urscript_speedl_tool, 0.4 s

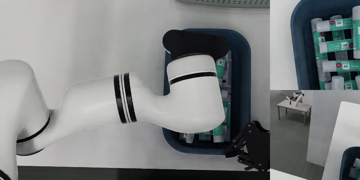R 80 840 33, -81 57 -14, -26 -14 95, 3. L 11 844 98, 0 100 0, 98 0 -20, 18. Camera 903, -11 98 18, 99 12 0

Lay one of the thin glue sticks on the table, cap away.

speedl(in_tool([0.000, 0.000, 0.000, 0.00, 0.00, 0.00]), a=5) # right
rq_move(255) # right
speedl(in_tool([0.000, 0.000, -0.052, 0.00, 0.00, 0.00]), a=5) # left
rq_move(255) # left
